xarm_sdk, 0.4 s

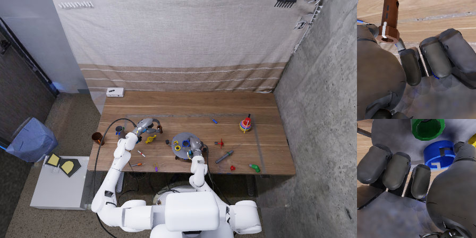R 506 -2 105, 29 41 -87, -82 58 0, 51, tips -54 -135 234, -54 -196 235, -22 -142 136, 2 -144 130, 17 -149 127. L 597 184 189, 6 -57 -82, 98 17 -5, 30, tips -73 151 214, -73 192 216, -40 150 120, -16 154 117, 1 158 112. Camera -108 40 1402, 54 1 -84, -1 -100 -2
right.set_servo_cartesian([505.8, -1.7, 105.1, -180.0, 30.0, -125.2])
right.set_gripper_position(452)
right.move_thumb(-54.4, -134.8, 233.9)
right.move_index(-54.4, -196.2, 234.8)
right.move_middle(-21.8, -142.1, 136.1)
right.move_ring(1.8, -144.0, 130.1)
right.move_little(17.3, -148.7, 126.7)
left.set_servo_cartesian([596.8, 184.1, 188.6, -176.7, 34.5, 101.6])
left.set_gripper_position(265)
left.move_thumb(-72.6, 150.9, 214.1)
left.move_index(-72.6, 191.9, 216.3)
left.move_middle(-39.8, 149.5, 119.6)
left.move_ring(-15.6, 153.7, 116.7)
left.move_little(1.1, 157.9, 111.8)

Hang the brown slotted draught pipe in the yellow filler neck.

right.set_servo_cartesian([505.7, -1.7, 105.1, -180.1, 29.9, -125.1])
right.set_gripper_position(31)
right.move_index(-54.3, -195.8, 234.8)
right.move_ring(1.8, -143.9, 130.3)
left.set_servo_cartesian([570.8, 142.1, 203.7, -177.5, 34.9, 88.7])
left.set_gripper_position(0)
left.move_index(-72.4, 191.6, 216.3)
left.move_little(1.1, 157.8, 111.9)
